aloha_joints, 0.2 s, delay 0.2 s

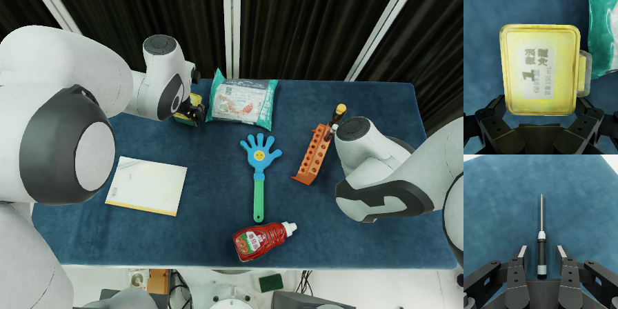R joints -11 16 2 -148 -54 143 109, 356 -374 22, -20 -46 -86, -92 39 1, 36. L joints 2 29 -7 -124 7 152 -43, 559 193 33, 0 0 -100, -22 -98 0, 85. Camera 118 8 866, 37 3 -93, 8 -100 0
[0.026, 0.498, -0.116, -2.160, 0.124, 2.651, -0.755, 1.00, -0.184, 0.281, 0.028, -2.589, -0.949, 2.494, 1.906, 0.42]

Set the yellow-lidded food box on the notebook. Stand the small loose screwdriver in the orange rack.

[0.026, 0.498, -0.116, -2.160, 0.124, 2.652, -0.755, 0.32, -0.182, 0.276, 0.026, -2.594, -0.957, 2.497, 1.914, 0.00]
